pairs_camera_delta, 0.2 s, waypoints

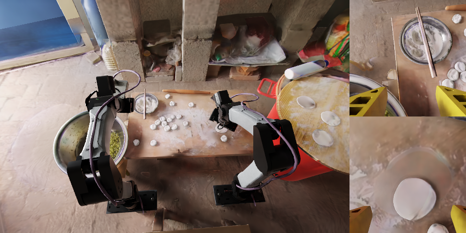R 246 28 920, 19 20 96, 87 42 -26, 77. L -223 -57 812, 6 -10 99, 100 6 -5, 49. Camera 852, -1 -54 -84

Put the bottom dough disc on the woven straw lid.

R: position x=+3 y=+2 z=+1 rotation rx=-0.2 ry=+2.0 rz=+0.1 grip=-1 | L: position x=+0 y=+0 z=+0 rotation rx=-0.1 ry=+0.0 rz=+0.0 grip=+1
